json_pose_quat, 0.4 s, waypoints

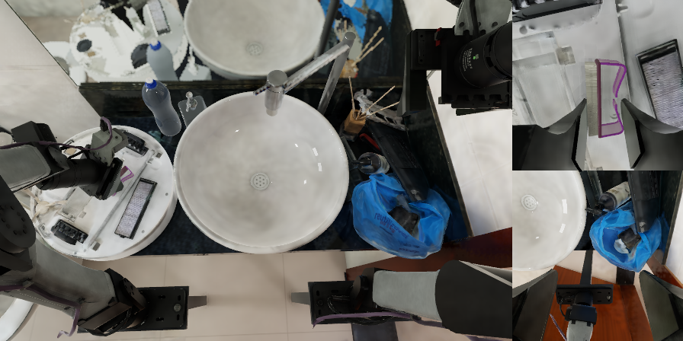R 272 -280 427, 42 -1 -91, 0 -100 1, 87. L 288 326 94, 40 -35 -85, -62 -78 3, 35. Camera 20 0 811, 37 -3 -93, -3 -100 2
{"right": {"position": [0.272, -0.280, 0.427], "rotation": [0.004, 0.976, -0.001, 0.217], "gripper": 0.087}, "left": {"position": [0.288, 0.326, 0.094], "rotation": [0.103, 0.908, -0.315, 0.255], "gripper": 0.035}}

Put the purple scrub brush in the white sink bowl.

{"left": {"position": [0.292, 0.326, 0.090], "rotation": [0.094, 0.911, -0.313, 0.253], "gripper": 0.000}}
